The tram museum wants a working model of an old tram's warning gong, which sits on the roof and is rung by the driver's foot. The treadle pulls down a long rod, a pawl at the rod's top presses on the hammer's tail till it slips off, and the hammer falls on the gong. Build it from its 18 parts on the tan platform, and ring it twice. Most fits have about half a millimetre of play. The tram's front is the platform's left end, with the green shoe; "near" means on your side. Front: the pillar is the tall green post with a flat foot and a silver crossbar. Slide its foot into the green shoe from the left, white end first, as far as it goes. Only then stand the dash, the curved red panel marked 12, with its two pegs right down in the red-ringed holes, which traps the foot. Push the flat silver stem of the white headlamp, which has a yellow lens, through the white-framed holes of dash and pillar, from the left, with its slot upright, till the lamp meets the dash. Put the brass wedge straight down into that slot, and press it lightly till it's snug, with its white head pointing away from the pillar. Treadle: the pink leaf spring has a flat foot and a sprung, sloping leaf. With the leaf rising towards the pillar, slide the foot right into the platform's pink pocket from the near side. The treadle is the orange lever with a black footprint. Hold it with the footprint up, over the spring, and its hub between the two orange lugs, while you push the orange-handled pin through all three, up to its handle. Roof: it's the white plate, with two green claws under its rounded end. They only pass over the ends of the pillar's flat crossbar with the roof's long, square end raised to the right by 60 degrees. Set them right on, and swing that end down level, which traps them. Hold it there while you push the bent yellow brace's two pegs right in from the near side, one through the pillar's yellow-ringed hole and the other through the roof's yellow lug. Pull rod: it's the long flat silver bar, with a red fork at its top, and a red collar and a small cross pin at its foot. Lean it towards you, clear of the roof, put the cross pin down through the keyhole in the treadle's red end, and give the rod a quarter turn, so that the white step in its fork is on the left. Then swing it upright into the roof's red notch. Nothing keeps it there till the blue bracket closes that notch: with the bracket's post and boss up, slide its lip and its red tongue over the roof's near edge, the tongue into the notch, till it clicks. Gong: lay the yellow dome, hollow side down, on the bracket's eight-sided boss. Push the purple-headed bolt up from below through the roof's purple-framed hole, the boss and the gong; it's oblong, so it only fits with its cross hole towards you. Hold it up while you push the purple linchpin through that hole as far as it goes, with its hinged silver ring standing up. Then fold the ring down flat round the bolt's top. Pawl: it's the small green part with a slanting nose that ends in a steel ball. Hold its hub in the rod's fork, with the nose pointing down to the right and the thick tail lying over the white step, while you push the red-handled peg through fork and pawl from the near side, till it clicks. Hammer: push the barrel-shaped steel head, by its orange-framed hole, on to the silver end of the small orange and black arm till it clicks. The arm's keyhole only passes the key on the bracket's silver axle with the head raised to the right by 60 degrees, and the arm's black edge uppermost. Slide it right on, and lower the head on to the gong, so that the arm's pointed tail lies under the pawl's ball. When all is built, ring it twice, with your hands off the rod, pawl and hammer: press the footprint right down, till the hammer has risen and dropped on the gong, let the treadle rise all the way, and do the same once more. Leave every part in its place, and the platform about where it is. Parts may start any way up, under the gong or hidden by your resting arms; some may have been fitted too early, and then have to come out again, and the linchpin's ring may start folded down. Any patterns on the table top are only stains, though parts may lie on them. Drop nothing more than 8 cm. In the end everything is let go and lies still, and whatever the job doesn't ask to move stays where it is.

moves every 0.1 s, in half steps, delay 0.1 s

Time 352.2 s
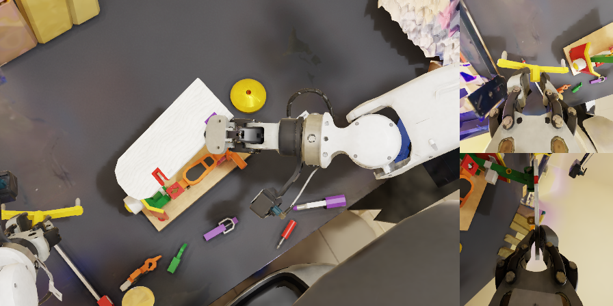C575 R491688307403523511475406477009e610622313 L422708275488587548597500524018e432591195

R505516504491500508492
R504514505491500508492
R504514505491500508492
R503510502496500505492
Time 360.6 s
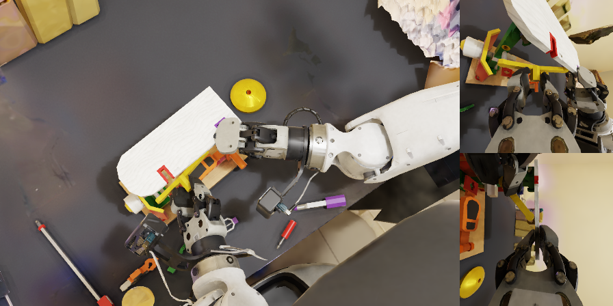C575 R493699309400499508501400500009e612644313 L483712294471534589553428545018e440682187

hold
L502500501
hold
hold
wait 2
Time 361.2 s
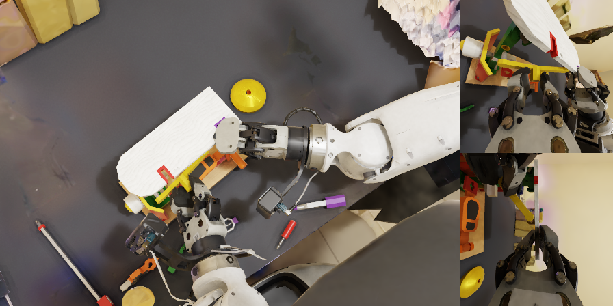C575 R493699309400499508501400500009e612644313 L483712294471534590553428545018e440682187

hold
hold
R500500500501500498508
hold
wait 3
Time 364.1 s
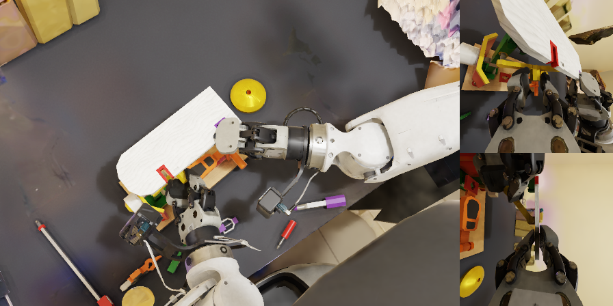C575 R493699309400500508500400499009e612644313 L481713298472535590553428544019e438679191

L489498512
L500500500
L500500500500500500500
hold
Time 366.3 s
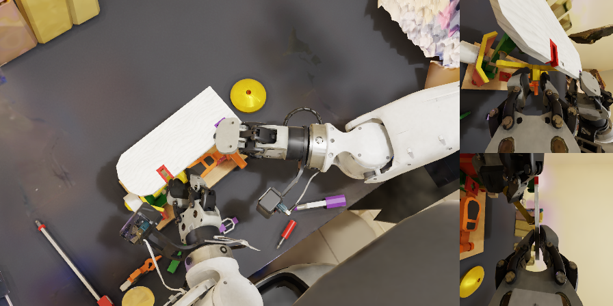C575 R493699309400500508500400499009e612644313 L482713298475536590553428544019e438678190

L497498498492510494500
L500500500500500500500
L500500500500500500500
hold
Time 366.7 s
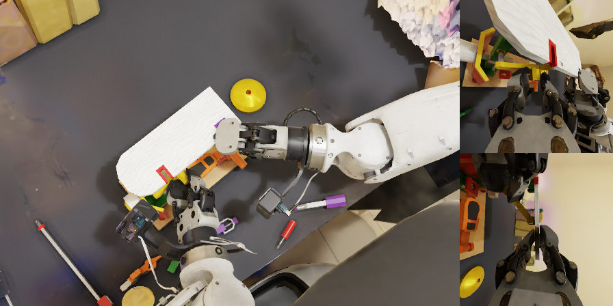C575 R493699309400500508500400499009e612644313 L482713297479539589553428544019e435676190

hold
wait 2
L501500498
L504500495
L504500495
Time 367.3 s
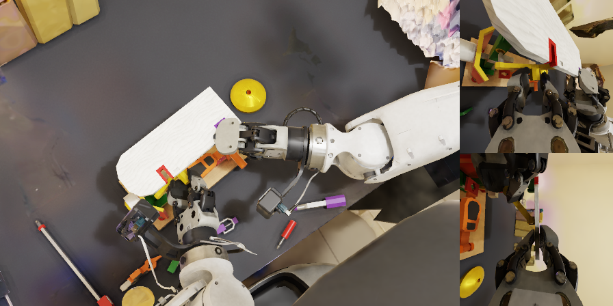C575 R493699309400500508500400499009e612644313 L482712297479540589553428544019e435676190

L502502497
L502502497
L502502497
L502502497
L502502497
L502504497
L501504498
L502504497500508503500
L501504496500518503500
L497504498500516503500
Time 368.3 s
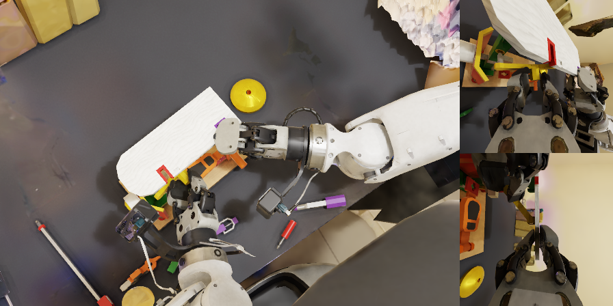C575 R493699309400500508500400499009e612644313 L483712297484539591556428540019e434674189

L493502502500508503500
L490502507
L483498512
L486498509
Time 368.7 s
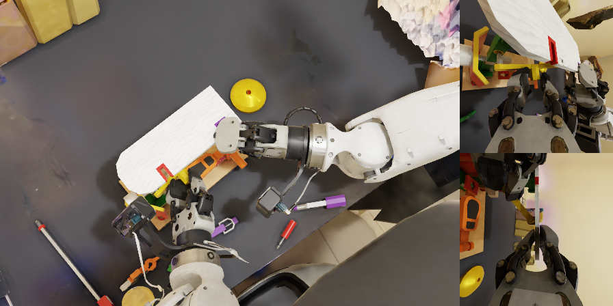C575 R493699309400500508500400499009e612644313 L483713297489539591558428538019e431671188

L500500500500500500500
hold
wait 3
L501500498
L502500497
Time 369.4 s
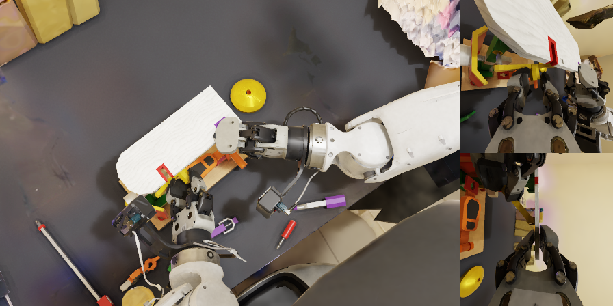C575 R493699309400500508500400499009e612644313 L483713297489539591558428538019e431671188

hold
hold
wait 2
L499496494497508500500
L497494490493516500500
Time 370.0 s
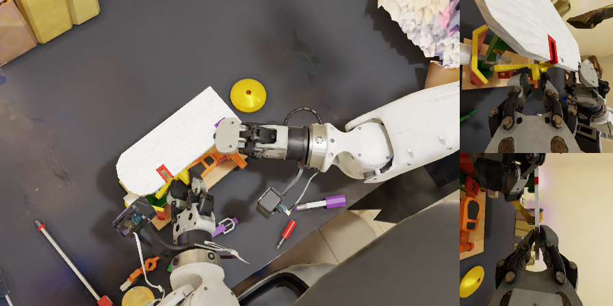C575 R493699309400500508500400499009e612644313 L484713296491540591559428538019e431670188

L492492494494512501500
L486494502
L488496506499504502500
L486496509
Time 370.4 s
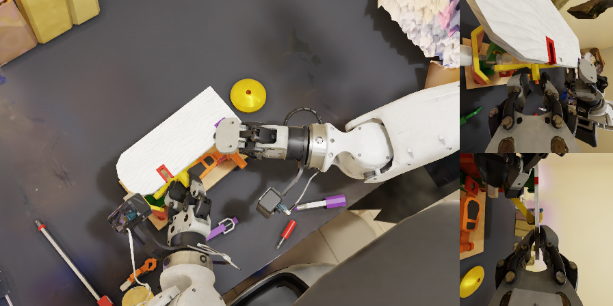C575 R493699309400500508500400499009e612644313 L483713295497543590561430536019e428666187

L482496514
L487496510
L486496512
L486496515
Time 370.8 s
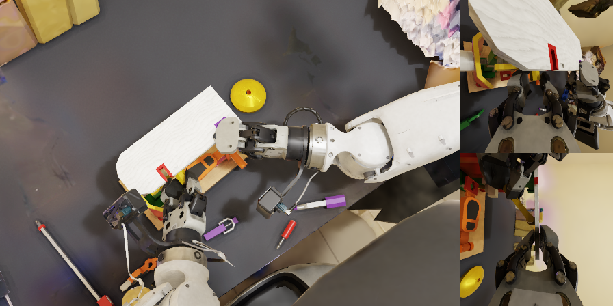C575 R493699309400500508500400499009e612644313 L481713297497543590562430536019e427665187

L488496513
L489496512
L486496515
L488496513
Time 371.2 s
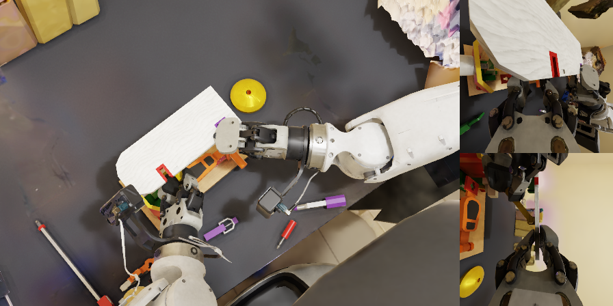C575 R493699309400500508500400499009e612644313 L480713298497543590562430536019e427665187

L500500500500500500500
L500500500
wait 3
L496500505
L492500507
L500500500
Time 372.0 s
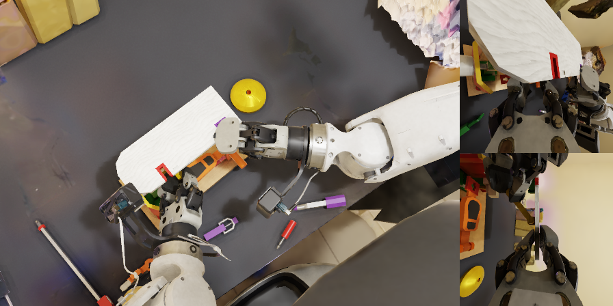C575 R493699309400500508500400499009e612644313 L480713299498544590562430535019e427664188

hold
hold
hold
hold
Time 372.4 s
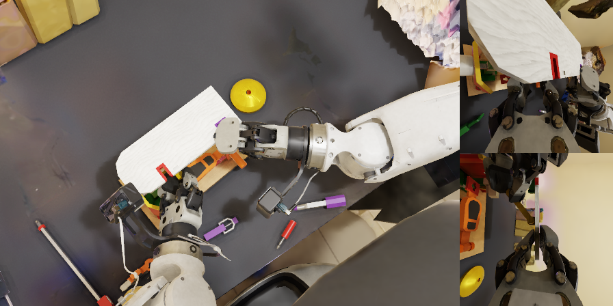C575 R493699309400500508500400499009e612644313 L480713299498544590562430536019e427665188

L501500498
L505500496
L505500496
L504500498
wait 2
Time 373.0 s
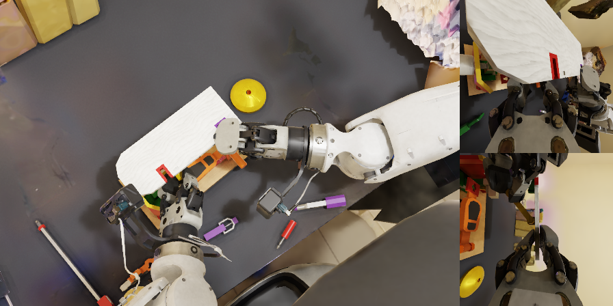C575 R493699309400500508500400499009e612644313 L480713298497543590562430536019e427665187

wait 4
L499498502501502498500
L496498505
L493498510
L488498513
L500500500
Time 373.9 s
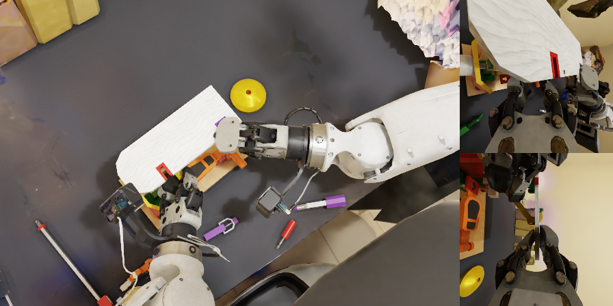C575 R493699310400500509500400499009e612644313 L480713299499543590562429535019e427664187

L500500500500500500500
hold
L497500500
L496498499
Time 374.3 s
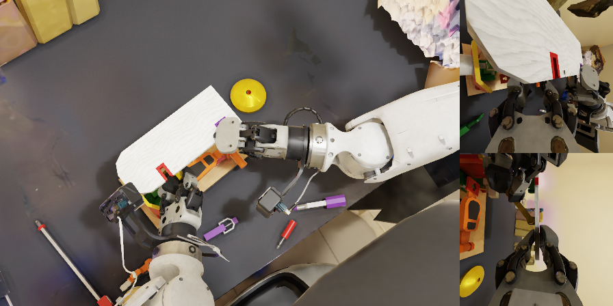C575 R493699309400500508500400499009e612644313 L480713299499543590562429535019e427664187

L496498499
L496500502
L496500502
L496500502
L498500499
L501500496
hold
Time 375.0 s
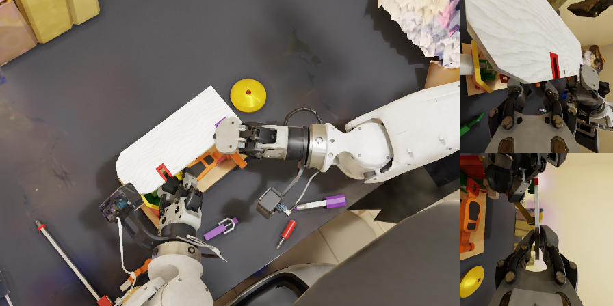C575 R493699309400500508500400499009e612644313 L480713298499543590562429534019e427664187

hold
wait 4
L498496503
L498492506
L494492511
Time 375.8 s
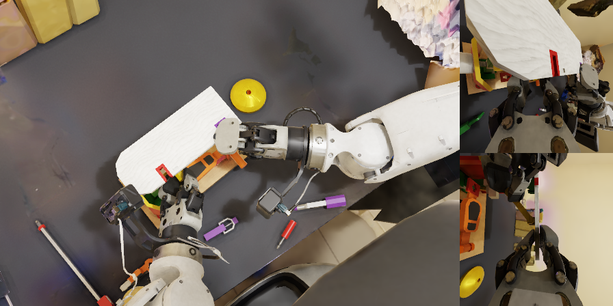C575 R493699309400500508500400499009e612644313 L481713298499544590562429535019e427664187

L492492514
L488492516
L487492518
L500500500500500500500
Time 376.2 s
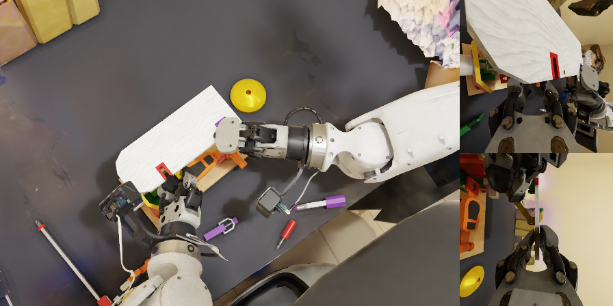C575 R493699310400500509500400499009e612644313 L480713299500544590562429535019e427664187

L500500500
hold
hold
hold
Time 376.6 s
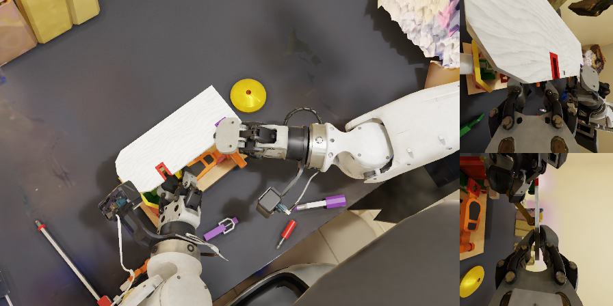C575 R493699309400500508500400499009e612644313 L480713299500544590562430535019e427664187

L503500500
L504500498
L504500498
L504500498
L504500498
L504500498
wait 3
L503500502
L504500505503502500500
L500500510
